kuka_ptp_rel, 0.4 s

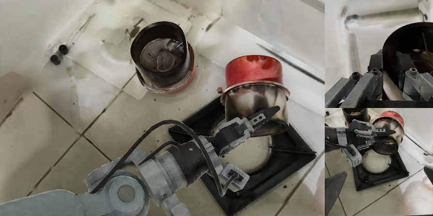R joints -126 54 45 123 20 -8 -21, 246 -244 255, 65 41 -64, 54 -84 0, 101. L joints 57 -77 32 -67 80 12 -19, 399 -183 154, 69 -70 -19, -5 21 -98, 15. Camera 182 -157 861, 25 21 -94, 22 -96 -16

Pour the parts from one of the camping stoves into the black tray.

L: PTP_REL {A1 -2.71, A2 -0.18, A3 4.13, A4 8.14, A5 9.87, A6 6.39, A7 -6.65}
L: GRIP(0.0)
